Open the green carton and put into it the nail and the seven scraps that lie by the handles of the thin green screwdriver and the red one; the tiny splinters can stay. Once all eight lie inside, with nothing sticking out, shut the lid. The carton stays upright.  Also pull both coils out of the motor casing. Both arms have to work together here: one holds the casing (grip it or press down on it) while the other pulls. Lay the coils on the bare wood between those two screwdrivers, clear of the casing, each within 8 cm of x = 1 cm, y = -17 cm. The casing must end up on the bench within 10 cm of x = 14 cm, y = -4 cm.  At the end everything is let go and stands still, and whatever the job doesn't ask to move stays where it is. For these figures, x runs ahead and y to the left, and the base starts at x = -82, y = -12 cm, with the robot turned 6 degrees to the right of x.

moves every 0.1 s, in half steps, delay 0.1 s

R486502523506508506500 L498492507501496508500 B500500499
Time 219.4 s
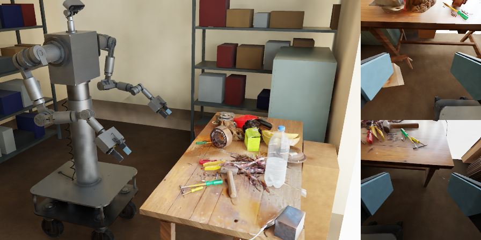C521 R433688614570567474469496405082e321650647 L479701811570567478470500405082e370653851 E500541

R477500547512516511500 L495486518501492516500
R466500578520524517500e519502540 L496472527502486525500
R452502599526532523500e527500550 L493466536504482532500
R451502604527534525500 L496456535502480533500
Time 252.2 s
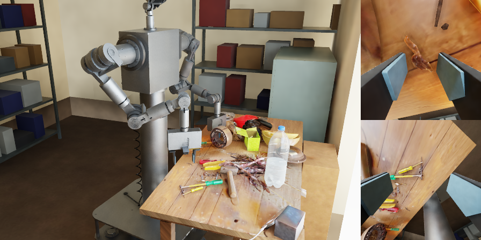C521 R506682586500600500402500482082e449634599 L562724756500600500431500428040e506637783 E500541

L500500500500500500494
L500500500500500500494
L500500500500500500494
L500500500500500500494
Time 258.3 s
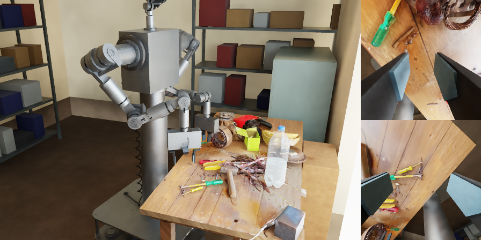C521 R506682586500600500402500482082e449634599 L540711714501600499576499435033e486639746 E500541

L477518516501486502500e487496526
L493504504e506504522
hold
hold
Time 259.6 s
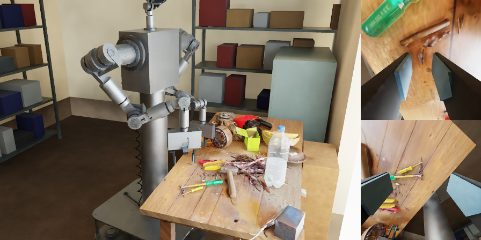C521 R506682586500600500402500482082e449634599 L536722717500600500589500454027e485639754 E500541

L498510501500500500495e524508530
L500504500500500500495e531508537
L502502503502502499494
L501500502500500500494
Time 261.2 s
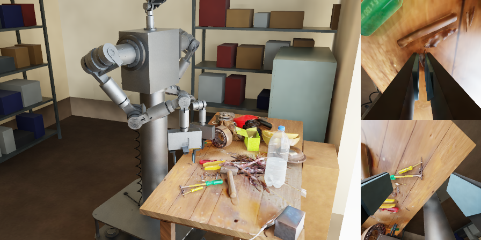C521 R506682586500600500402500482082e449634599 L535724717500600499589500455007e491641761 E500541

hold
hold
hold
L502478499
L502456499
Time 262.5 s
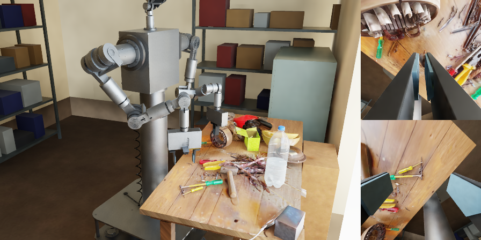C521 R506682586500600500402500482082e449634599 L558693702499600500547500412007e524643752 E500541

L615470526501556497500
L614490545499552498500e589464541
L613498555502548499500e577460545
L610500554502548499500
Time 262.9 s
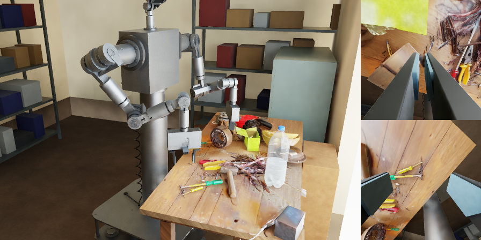C521 R506682586500600500402500482082e449634599 L582688708499600499505499400007e547635757 E500541

L612500558501550497500
L612500558501548497500
L596514550502542499500
L583526544502538499500
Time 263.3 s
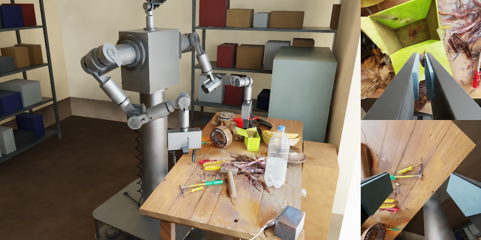C521 R506682586500600500402500482082e449634599 L605690720500600499467499406007e562625766 E500541

L547550526500520500500
L518568511
L500576504
L498576501
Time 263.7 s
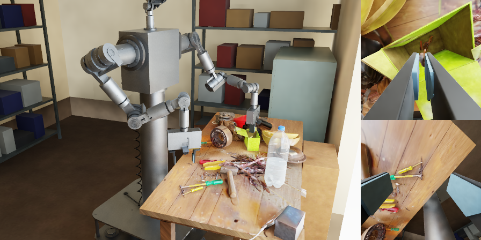C521 R506682586500600500402500482082e449634599 L615702725501600499455500411007e566622765 E500541

L498564501
L498550501
L497524499
L497504499
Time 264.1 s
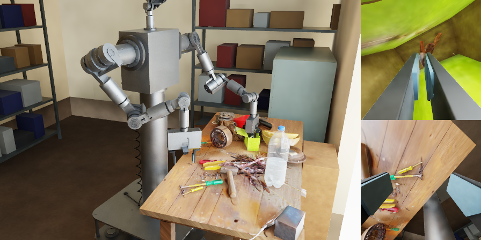C521 R506682586500600500402500482082e449634599 L614715725500600499455500411007e565623761 E500541

hold
hold
hold
L500498500500500500514
L500498500500500500509
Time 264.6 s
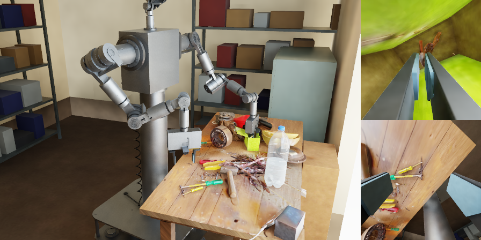C521 R506682586500600500402500482082e449634599 L614715725500600499455499411011e565623761 E500541

L500474500
L500450500
L503422501
L502398499
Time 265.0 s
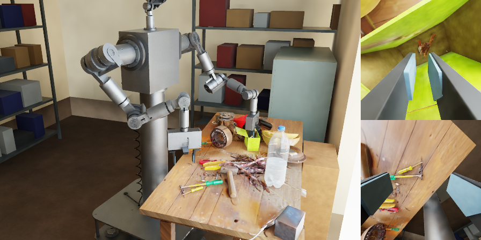C521 R506682586500600500402500482082e449634599 L613707724500600499455499411016e565623763 E500541

L475404489502496499500
L447418480502492499500
L415454469501488502500
L394482460501484502500
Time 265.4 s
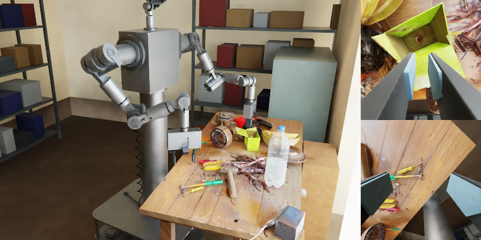C521 R506682586500600500402500482082e449634599 L606688722500600501460501408016e563623767 E500541

L385490458501484502510
L385490458501484502510
L383490454499484503500
L382490455499482503500e422546450
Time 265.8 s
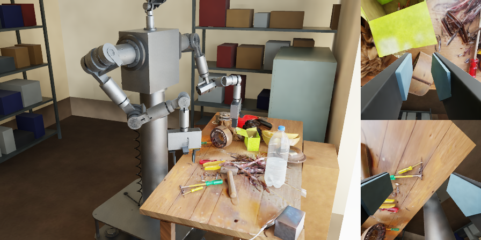C521 R506682586500600500402500482082e449634599 L581685713499600502473502404026e551632763 E500541

L383506471501482502500e411544462
L383520482499480503500
L398544511499480503500
L415564533498482501500
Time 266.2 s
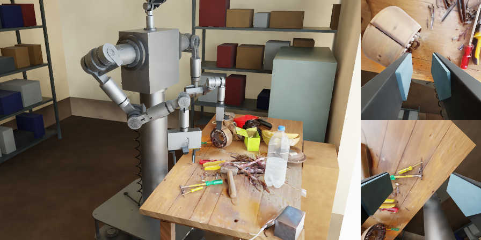C521 R506682586500600500402500482082e449634599 L557688708498600502488502401026e533640759 E500541

L427572549499484498500
L433576555499484498500
L434574557500484500500e408490560
L434574557500484500500e410484552
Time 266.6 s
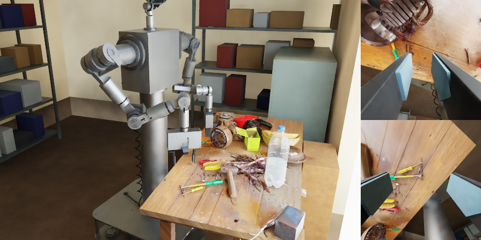C521 R506682586500600500402500482082e449634599 L543704717500600499501499400026e515642772 E500541

L449556544503488501500
L464538533503492501500
L484518516
L495504507
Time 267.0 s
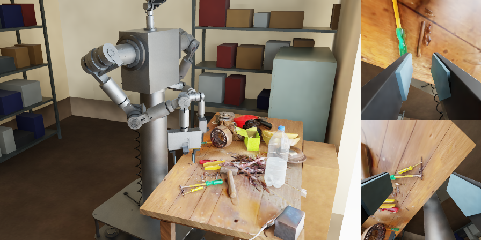C521 R506682586500600500402500482082e449634599 L533714725500600500510500400026e502639780 E500541

hold
hold
hold
L503518501500506500492
L504536502500514500492
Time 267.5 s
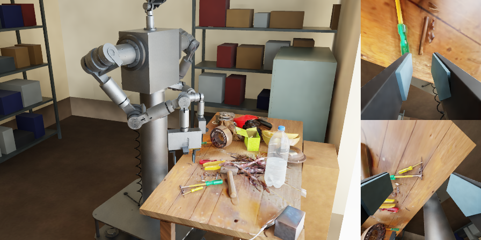C521 R506682586500600500402500482082e449634599 L533716725500600500509500400024e502639780 E500541

L503534505500512500500
L502528503500508500500
L502516503
hold
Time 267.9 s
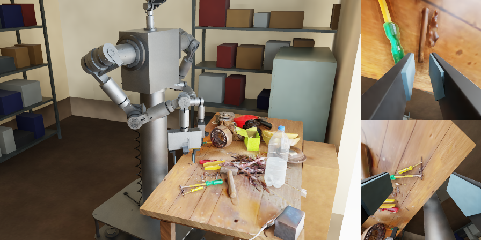C521 R506682586500600500402500482082e449634599 L533722725500600499502499400019e504639781 E500541

hold
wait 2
L499504498
L497510499
L498508501500500500495
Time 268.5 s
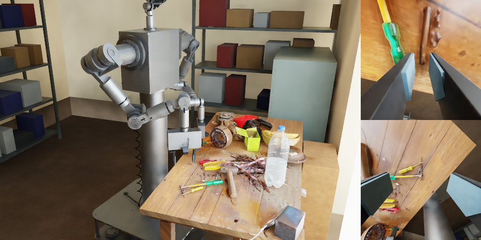C521 R506682586500600500402500482082e449634599 L533723726500600500501500400019e505639781 E500541

L501504502500500500495
L500502500500500500494
L500502500500500500495
L500502500500500500495
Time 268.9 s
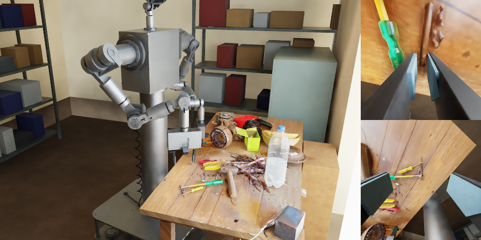C521 R506682586500600500402500482082e449634599 L533724726500600500501500400012e505639781 E500541

L500500500500500500495
L500498500500500500495
L500498500500500500495
L500500500500500500495
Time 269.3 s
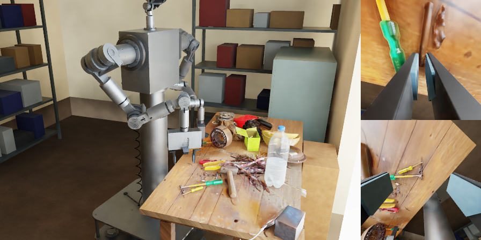C521 R506682586500600500402500482082e449634599 L533725726500600500501500400008e505639781 E500541

L501476497500500500506
L501454495
L510450457500520500500
L518448423500540500500
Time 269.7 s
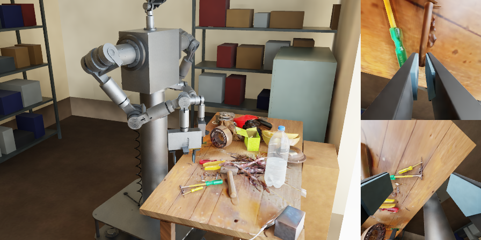C521 R506682586500600500402500482082e449634599 L534718724500600500498500400009e506639780 E500541

L550434423497538499500
L572424437497530499500
L587418450499526498500
L591416457499524498500
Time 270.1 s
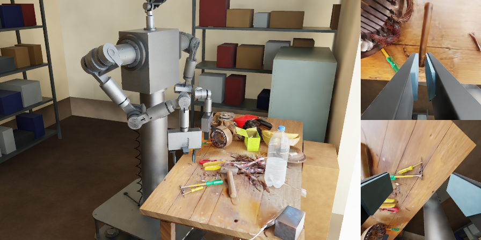C521 R506682586500600500402500482082e449634599 L544704710499600500471500404009e522642768 E500541

L600424470498526497500e586484453
L607434482498528497500e588476465
L614458506499536498500
L620478528499544498500
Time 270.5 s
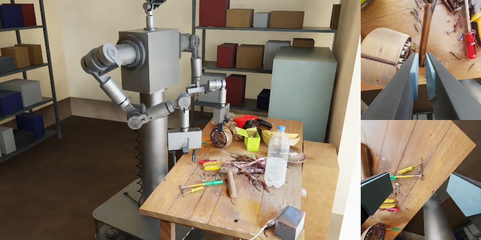C521 R506682586500600500402500482082e449634599 L565689705500600499450499413009e541638760 E500541

L621490545501542497500
L618498552502540499500
L617500555502540499500
L617500555501540497500
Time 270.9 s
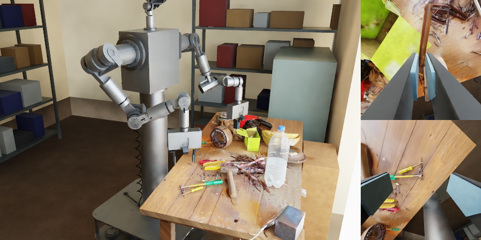C521 R506682586500600500402500482082e449634599 L590688714499600499423499436009e559626768 E500541

L607512549502540499500
L596522546502538499500
L561546529502520499500
L524568514
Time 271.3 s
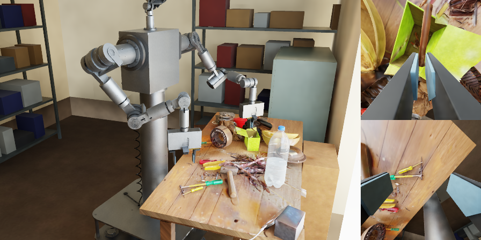C521 R506682586500600500402500482082e449634599 L612693724500600499408500460009e569617770 E500541

L504578502
L498578501
L497566502
L497554502
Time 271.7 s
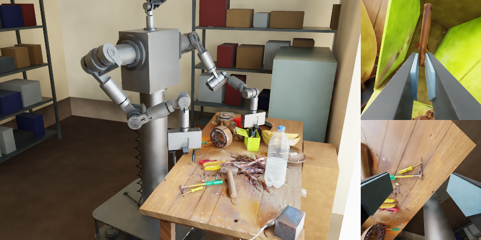C521 R506682586500600500402500482082e449634599 L615709725501600500408501460009e568619765 E500541

L498528501
L497504499
hold
hold
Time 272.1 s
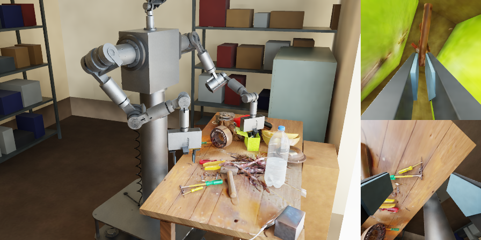C521 R506682586500600500402500482082e449634599 L614714725500600500408500460009e567621762 E500541

hold
hold
L500500500500500500514
L500500500500500500509
L500474500
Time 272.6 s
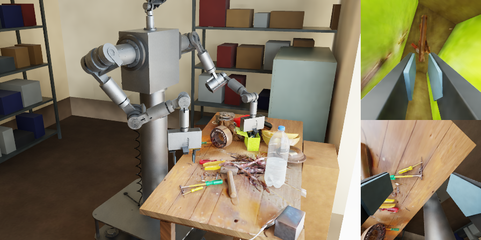C521 R506682586500600500402500482082e449634599 L614714725500600500408500460018e568620763 E500541

L500448500
L503418501
L502396499
L469412486499520498500
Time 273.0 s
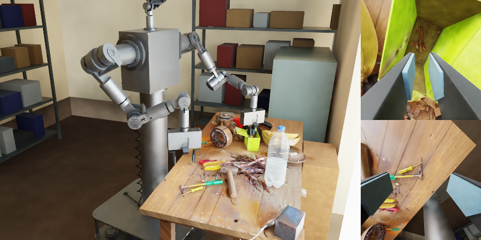C521 R506682586500600500402500482082e449634599 L613701724499600500408500461018e569619767 E500541

L436430473499540498500
L407464464500556500507
L391490455498566501507
L382500455498568501507
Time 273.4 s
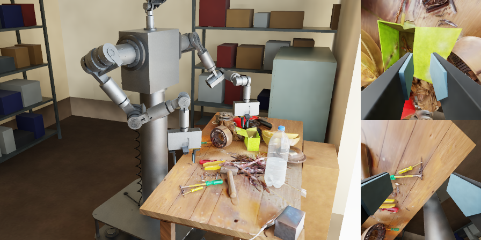C521 R506682586500600500402500482082e449634599 L598688717500600499400500494023e568618773 E500541

L383498454500568500505
L382500455501568502510
L383502454500568500508
L390522478500574500500e452546484
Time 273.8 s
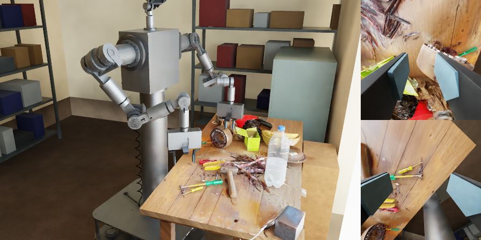C521 R506682586500600500402500482082e449634599 L573688708501600500411501545036e564622771 E500541

L393544502499580503500e439546506
L411564531499572503500
L433576553500566500500
L442578564502562499500e454508557
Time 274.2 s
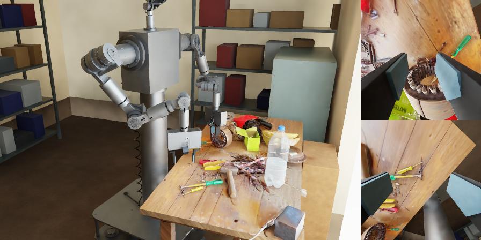C521 R506682586500600500402500482082e449634599 L553698709500600498450502587037e555629773 E500541

L447578563503560501500e445512553
L456562548503544501500
L472542535502530499500
L485520518501516502500
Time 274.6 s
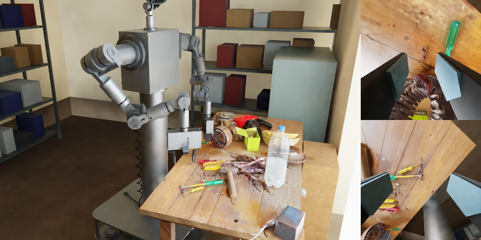C521 R506682586500600500402500482082e449634599 L543713721501600499488501599037e547630783 E500541

L497504506e485504506
Le483506503
hold
hold
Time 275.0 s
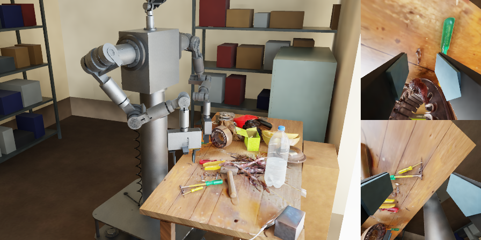C521 R506682586500600500402500482082e449634599 L542715723500600500492500600037e545630785 E500541

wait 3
L500518496500504500495
L498538492500510500495
L497536495500508500495e464520491
L499526494500506500500e455522494
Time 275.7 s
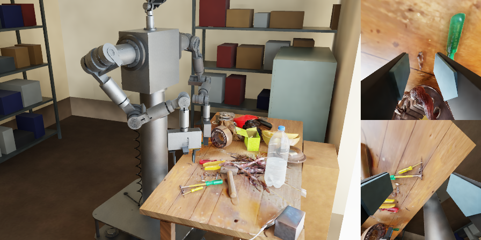C521 R506682586500600500402500482082e449634599 L542720722500600500497500600033e544631783 E500541

L496520498
L499516498
L500510500500500500495e464512498
L500504500500500500495e453514499
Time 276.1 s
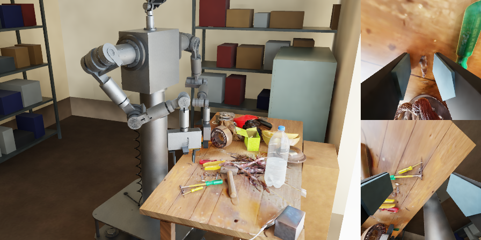C521 R506682586500600500402500482082e449634599 L542724721500600500499500600029e538634782 E500541

L496502500500498500494
L498502501500498500494
L498502501500500500494e471508498
L500500500500500500494e466510497
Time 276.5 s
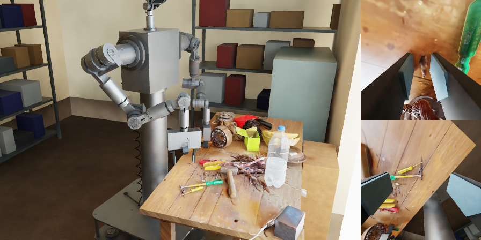C521 R506682586500600500402500482082e449634599 L542724721500600500499500600022e533636782 E500541

L497500499500498500494
L498500501500500500494
L500500500500500500494
L500500500500500500495
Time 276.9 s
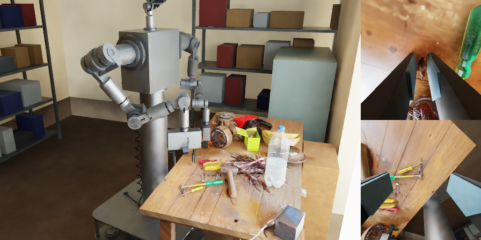C521 R506682586500600500402500482082e449634599 L541725721500600499499501600013e529637781 E500541

L500500500500500500495
L500500500500500500495
L500500500500500500495
L500500500500500500495
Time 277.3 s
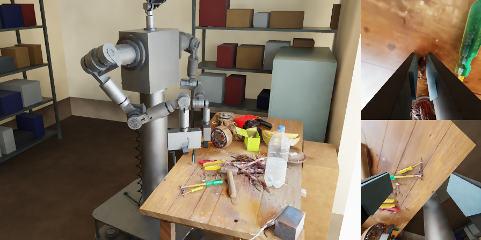C521 R506682586500600500402500482082e449634599 L542725721500600499499501600011e529637781 E500541

L500500500500500500507
L500478500
L502456499
L515438478500474500500
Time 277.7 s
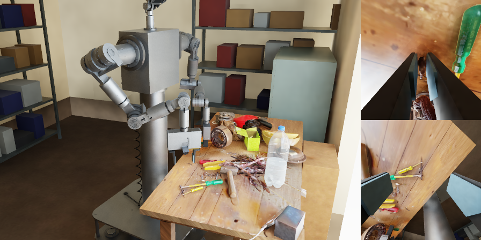C521 R506682586500600500402500482082e449634599 L541721721500600500499500600011e528637780 E500541

L527426459500450500500e476520454
L533414441497438499500e475526429
L537408437497428499500
L550410439497424499500
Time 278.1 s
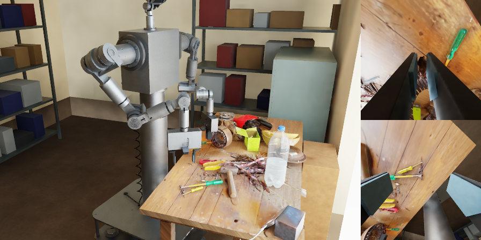C521 R506682586500600500402500482082e449634599 L547705713500600501460499591011e526641771 E500541

L560416444497420499500
L580440467497418499500
L598462489497418499500
L609482513498420501500
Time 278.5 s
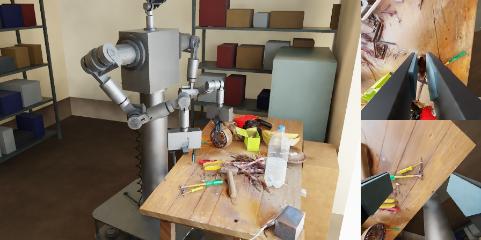C521 R506682586500600500402500482082e449634599 L562689705500600500413500550011e528642751 E500541

L615496526498426501500
L616500532500426500500
L615500531500426500500
L617498530499426498500
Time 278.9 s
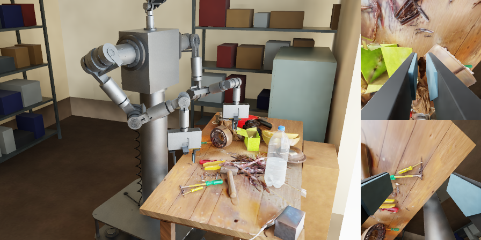C521 R506682586500600500402500482082e449634599 L587689711500600500400500493011e538638743 E500541

L617498530499426498500
L600516525500434500500
L585530523500442500500
L546552515501470502500
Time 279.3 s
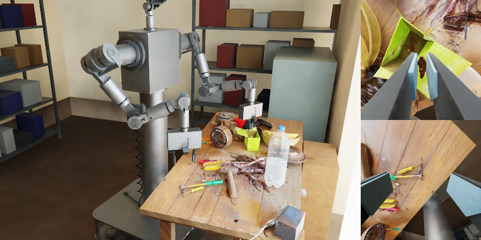C521 R506682586500600500402500482082e449634599 L610692716500600499418500443011e551631738 E500541

L516566504
L502574503
L498576501
L498564501
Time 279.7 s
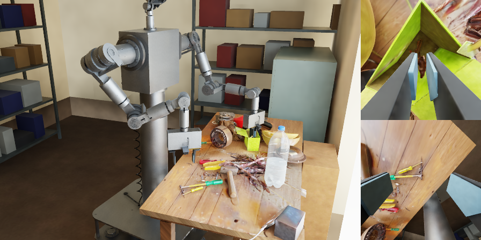C521 R506682586500600500402500482082e449634599 L614707717500600499422500437011e555629738 E500541

L497550502
L498524501
L498506501
hold
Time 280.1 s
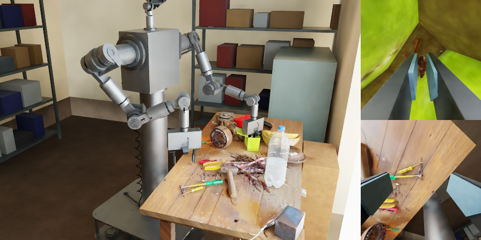C521 R506682586500600500402500482082e449634599 L614715717500600500422500437011e556628738 E500541

hold
hold
L500498500500500500514
L500498500500500500509
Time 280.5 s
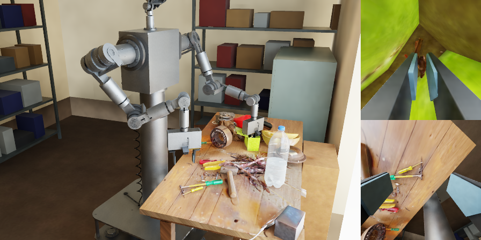C521 R506682586500600500402500482082e449634599 L614715717500600500422500437015e556628738 E500541

L500478500
L500454500
L501426497
L500404500
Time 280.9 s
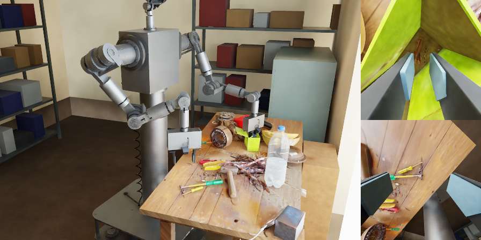C521 R506682586500600500402500482082e449634599 L614708718499600500423500437021e555629738 E500541

L479408491499490498500
L460416479499480498500
L429452465500466500509
L403486452499454498509
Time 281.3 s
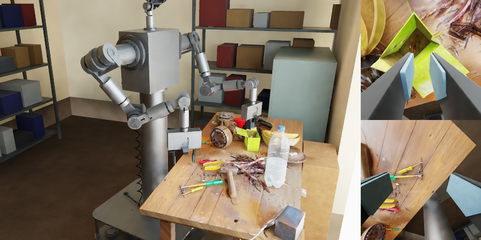C521 R506682586500600500402500482082e449634599 L608689715500600501431501428023e549631735 E500541

L394504448498452501500
L396514449498452501500e411522473
L404526450498456501500e417520488
L409536451498460501500
